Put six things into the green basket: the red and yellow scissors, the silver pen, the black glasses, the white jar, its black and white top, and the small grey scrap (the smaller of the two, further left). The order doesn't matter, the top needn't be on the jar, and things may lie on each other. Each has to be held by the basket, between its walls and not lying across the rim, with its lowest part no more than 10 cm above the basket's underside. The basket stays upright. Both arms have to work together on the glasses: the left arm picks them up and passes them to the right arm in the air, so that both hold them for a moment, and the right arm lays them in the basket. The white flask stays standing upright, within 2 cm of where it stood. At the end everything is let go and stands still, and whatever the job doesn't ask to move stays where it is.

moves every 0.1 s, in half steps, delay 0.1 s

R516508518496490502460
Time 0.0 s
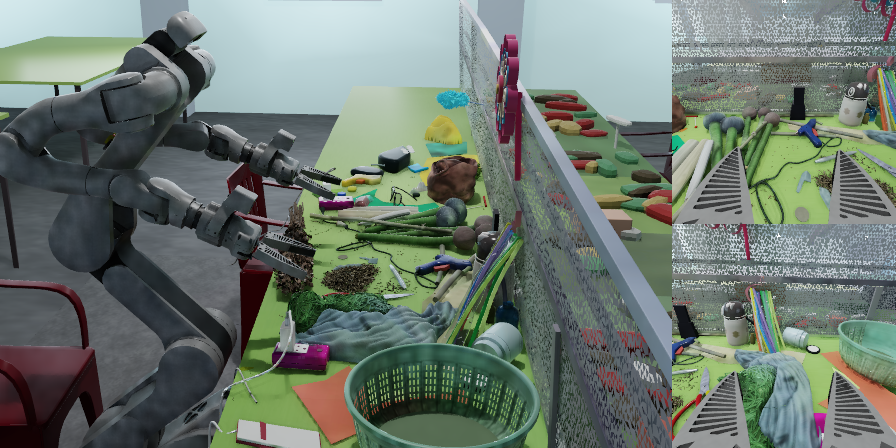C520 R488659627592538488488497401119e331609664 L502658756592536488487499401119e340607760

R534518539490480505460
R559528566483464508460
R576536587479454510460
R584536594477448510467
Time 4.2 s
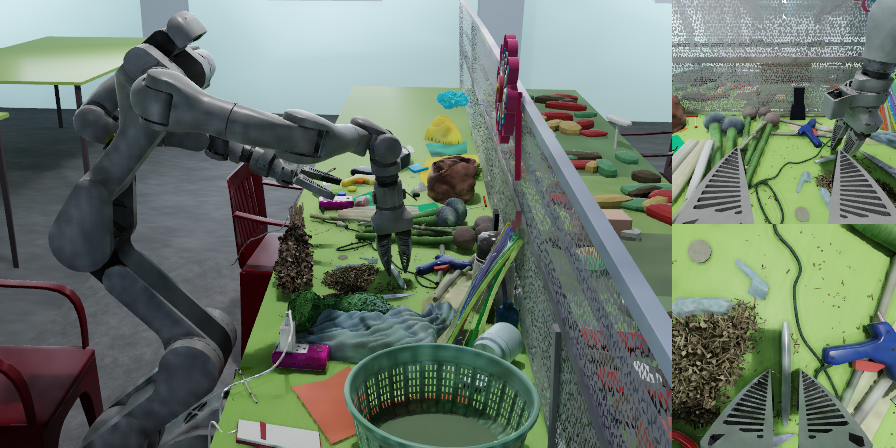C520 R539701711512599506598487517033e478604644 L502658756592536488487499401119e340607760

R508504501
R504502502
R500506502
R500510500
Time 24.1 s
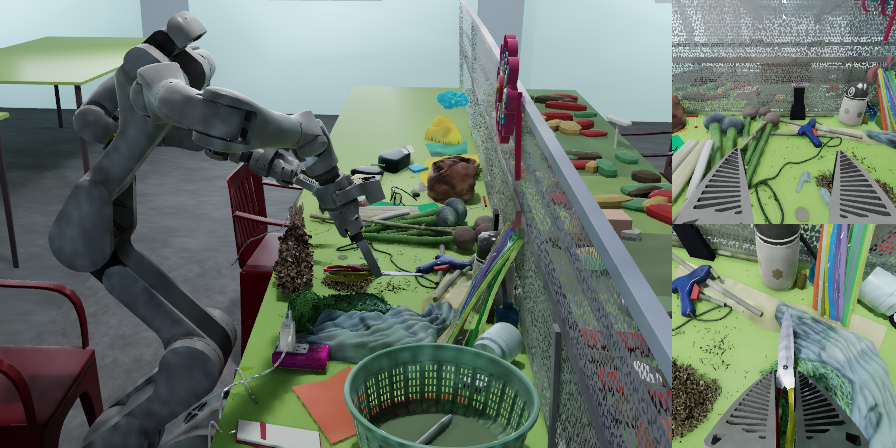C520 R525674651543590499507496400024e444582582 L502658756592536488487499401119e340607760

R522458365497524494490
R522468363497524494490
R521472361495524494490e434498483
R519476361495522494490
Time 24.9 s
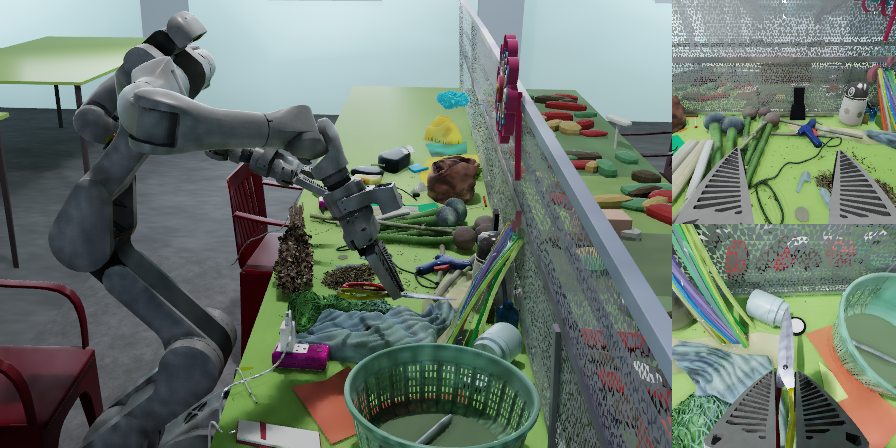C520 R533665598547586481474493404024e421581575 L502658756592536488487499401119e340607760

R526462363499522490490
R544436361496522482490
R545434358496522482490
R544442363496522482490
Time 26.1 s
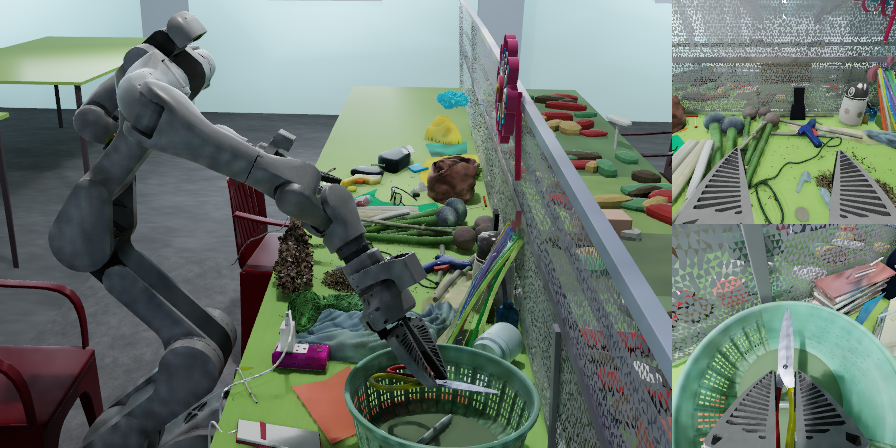C520 R543681534552575459438500421024e421579575 L502658756592536488487499401119e340607760

R496568500
R498548502
R498542502
R500524502500500500519
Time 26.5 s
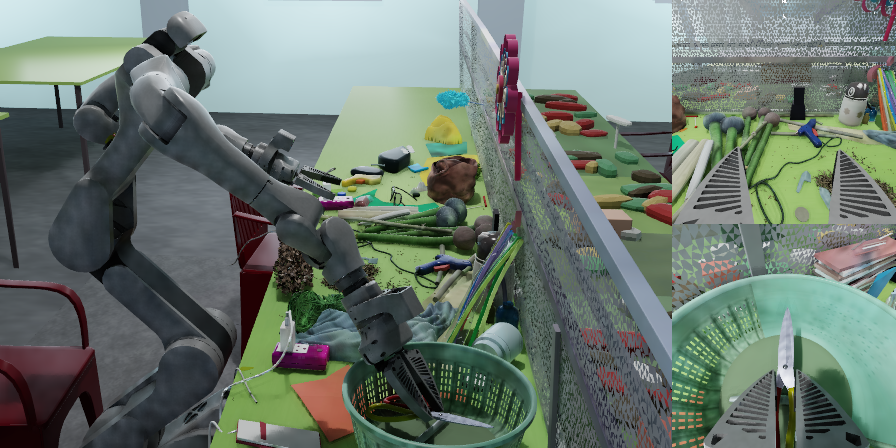C520 R542690534551575459438500421024e425580576 L502658756592536488487499401119e340607760

R500508502500500500519
R502500502500500498518
R504498502e506492499
Re506492501
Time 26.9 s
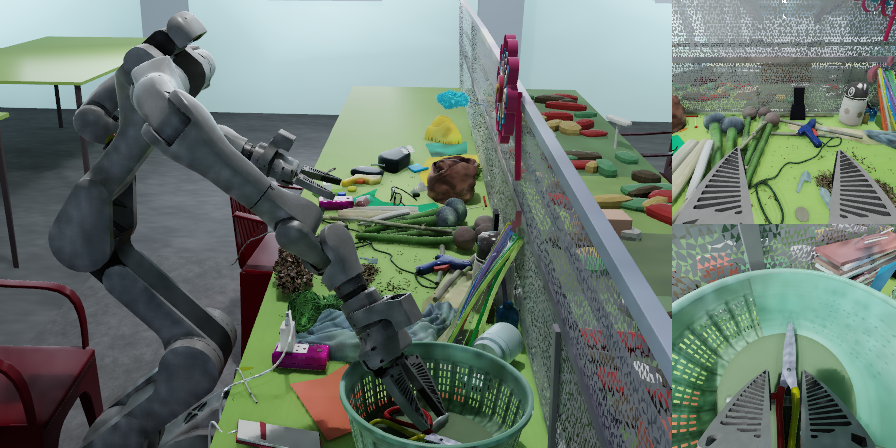C520 R542692534551575459438500422041e426581576 L502658756592536488487499401119e340607760

R506494503
hold
hold
hold
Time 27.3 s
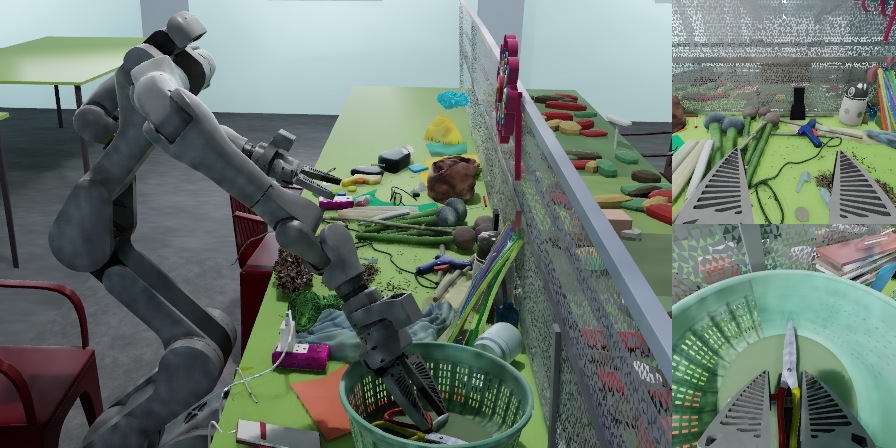C520 R543691534552575459438500421041e426580576 L502658756592536488487499401119e340607760

hold
hold
hold
hold
R491480509500498502500
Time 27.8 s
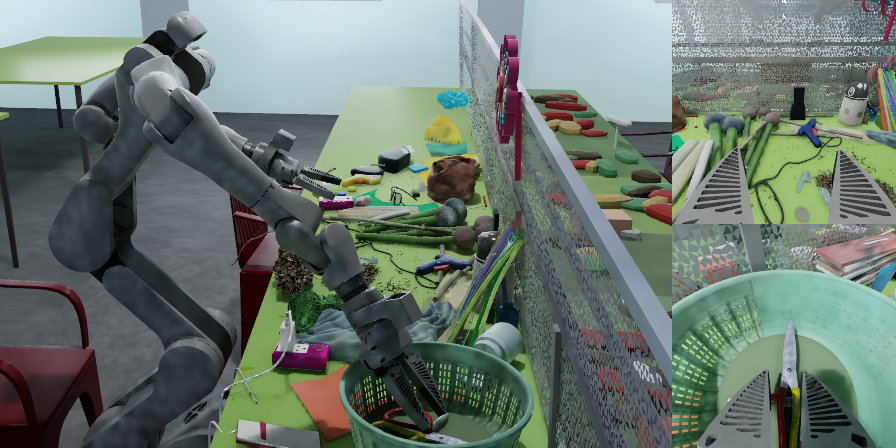C520 R543691534552575459438500421041e424579576 L502658756592536488487499401119e340607760

R482456516501494506500
R476420535499482510500
R475394549497474512500
R500388576498462514540
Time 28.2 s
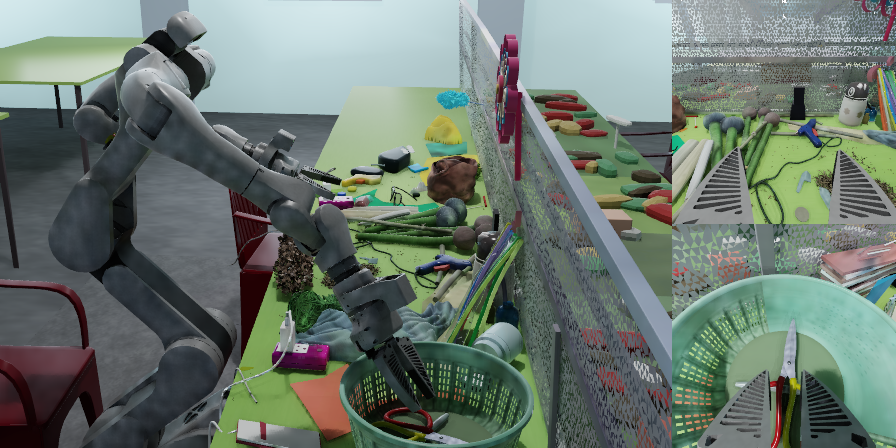C520 R536677542550579465451493413049e419576575 L502658756592536488487499401119e340607760

R522394596498450518540e504478500
R541424606496440521540e546450501
R546458608494436523532
R555488605492434521521
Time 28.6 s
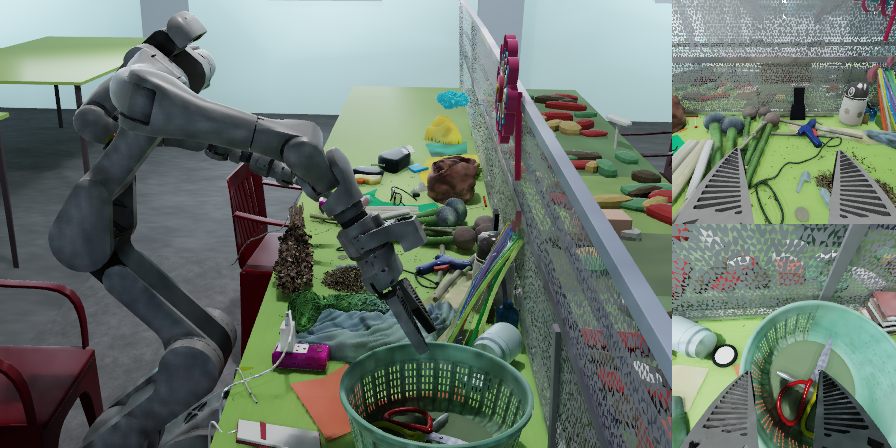C520 R544664561550585483486488402100e423570576 L502658756592536488487499401119e340607760

R569496603492432515508
R573512605491432513500
R580516606493432509500
R580524606494432503500e586516537
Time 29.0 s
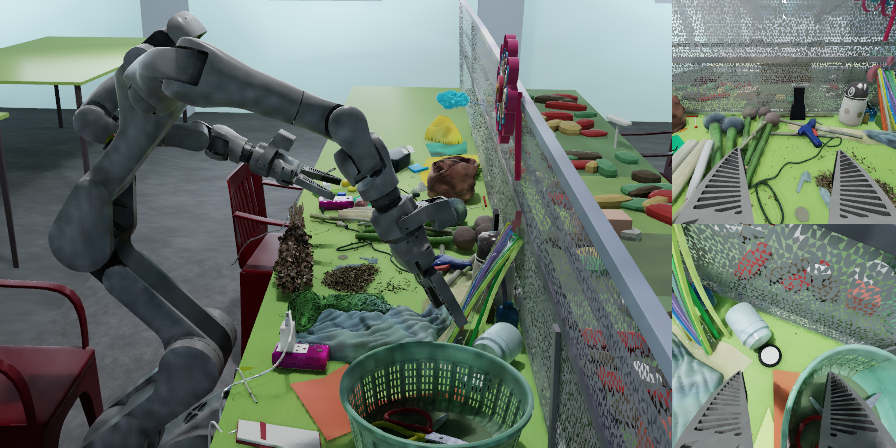C520 R559664582547588502535484408107e440562581 L502658756592536488487499401119e340607760

R578528606496432500500e580536538
R565550598498436498500
R562562590499438494500
R538566558499456494500
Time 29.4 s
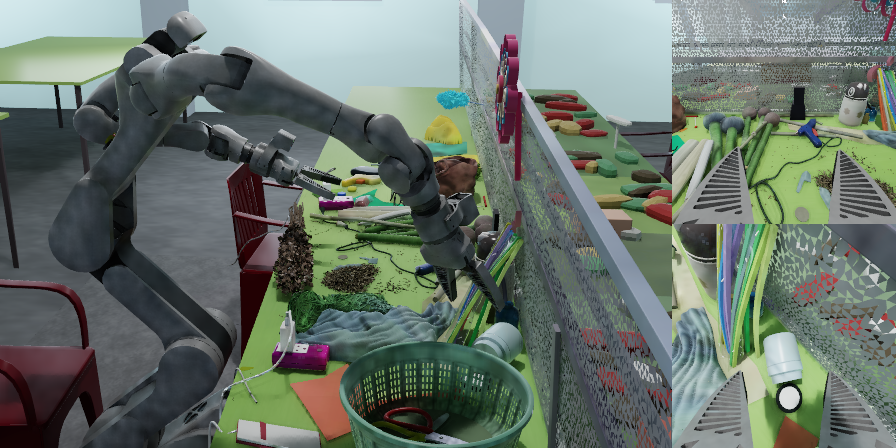C520 R574669602544587522572481433107e454568588 L502658756592536488487499401119e340607760

R515566529500474498500
R503542508500490500500
R502518504
hold
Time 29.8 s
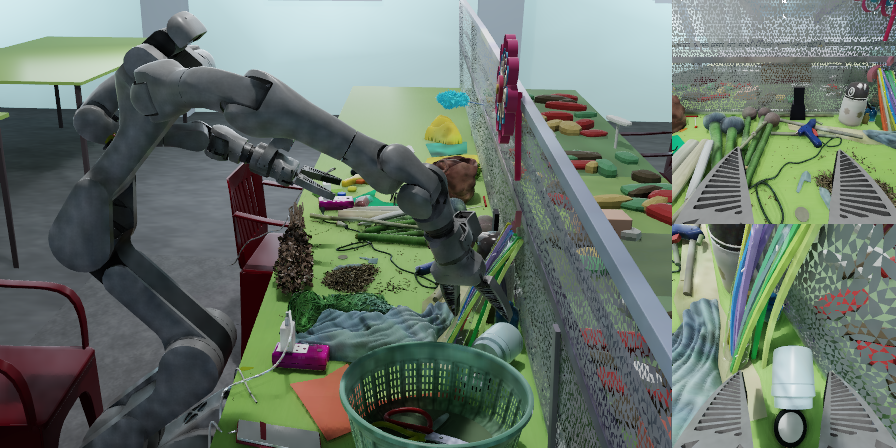C520 R575678605542587527579480441107e460575592 L502658756592536488487499401119e340607760

R504498502
R504498500
hold
hold
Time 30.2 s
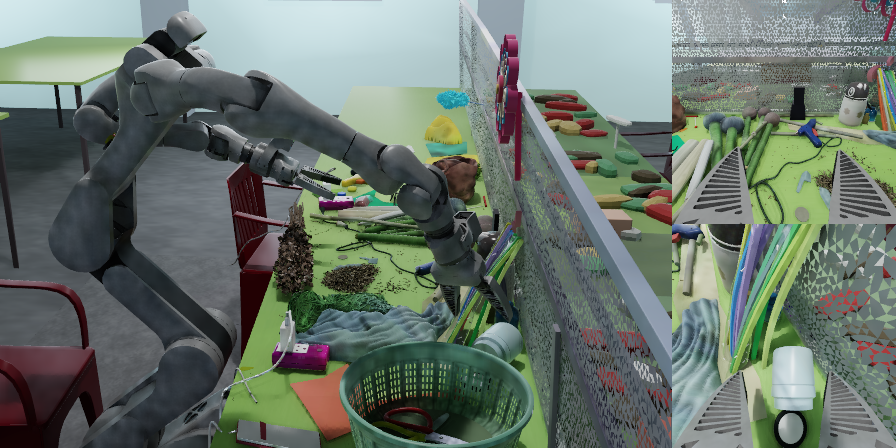C520 R576678606542586527578480441107e460577593 L502658756592536488487499401119e340607760

hold
R513518493500506500500
R525536485500512500500
R523558488500510500500
R515570486500506502500
R509570493
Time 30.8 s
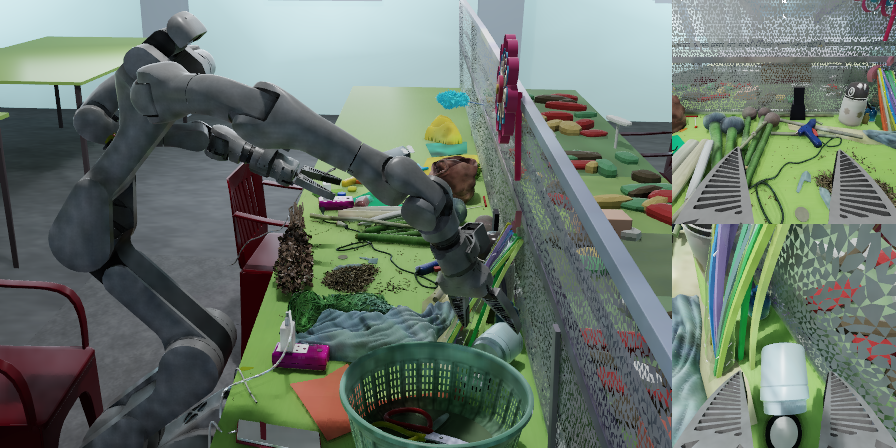C520 R581686602545586524574479437107e463584596 L502658756592536488487499401119e340607760

R506568497
R502556500
R500546500
R498526502500500502460
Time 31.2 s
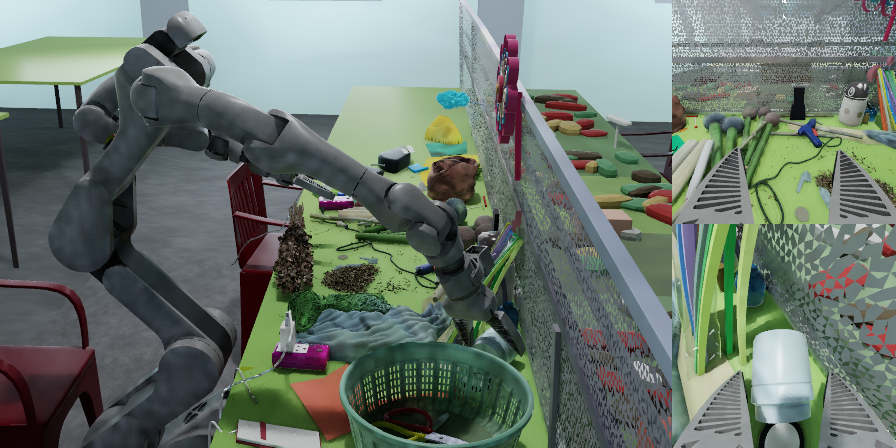C520 R583696601545586524574479437107e466595602 L502658756592536488487499401119e340607760

R497514506500500500460
R499502506502500500460
R494502501502500502460e498504500
R496502500500500502460
